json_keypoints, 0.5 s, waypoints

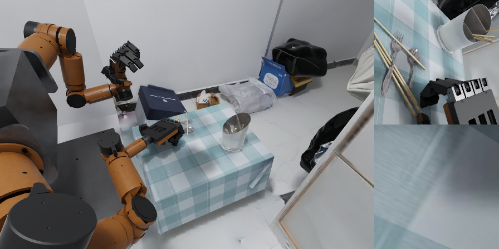R 428 -13 8, 14 -5 -99, -96 22 -15, 25, tips -95 -81 141, -89 -103 141, -63 -119 143, -37 -90 42, -19 -109 35. L 340 167 305, 29 -82 -50, 59 -26 77, 84, tips -95 67 155, -127 154 152, -103 174 151, -37 90 43, -19 109 35. Camera 223 -673 794, 30 65 -70, 91 -42 0
{"right": {"points": [410.6, -6.9, 126.1, 449.3, -17.6, 10.9, 406.3, -7.9, 4.1], "thumb": [-95.1, -81.4, 141.2], "index": [-88.7, -102.9, 141.1], "middle": [-63.0, -118.8, 143.0], "ring": [-37.1, -90.2, 42.5], "little": [-18.9, -108.9, 34.6]}, "left": {"points": [305.7, 265.3, 365.6, 371.0, 153.7, 345.4, 309.6, 181.0, 265.5], "thumb": [-95.4, 67.1, 154.9], "index": [-126.9, 153.9, 152.5], "middle": [-103.0, 174.4, 150.7], "ring": [-36.6, 90.4, 42.9], "little": [-18.8, 109.4, 34.7]}}

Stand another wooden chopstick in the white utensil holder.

{"right": {"points": [463.0, -42.5, 131.7, 500.0, -58.7, 16.5, 459.1, -43.5, 9.8], "index": [-88.8, -103.2, 141.8], "middle": [-63.1, -118.9, 143.1], "ring": [-37.0, -90.4, 43.2], "little": [-19.1, -109.2, 34.7]}, "left": {"points": [305.6, 265.2, 365.5, 370.8, 153.6, 345.3, 309.7, 180.8, 265.7], "thumb": [-94.7, 67.8, 154.2], "index": [-127.2, 154.2, 152.4], "middle": [-103.6, 175.0, 150.5], "ring": [-36.6, 90.4, 43.0], "little": [-18.8, 109.4, 34.8]}}
